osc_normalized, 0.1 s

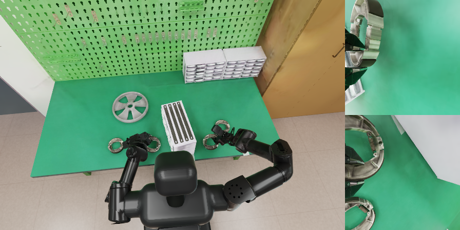R 465 -309 77, 50 33 -80, 75 -62 21, 26. L 488 151 68, 40 -38 -84, 91 27 31, 24. Camera -119 5 1371, 52 -2 -85, -6 -100 -2

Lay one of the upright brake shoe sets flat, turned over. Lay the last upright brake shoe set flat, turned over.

[0.014, 0.053, -0.030, 0.103, -0.014, 0.034, 1.00, 0.038, 0.001, -0.028, -0.082, 0.059, 0.013, 1.00]
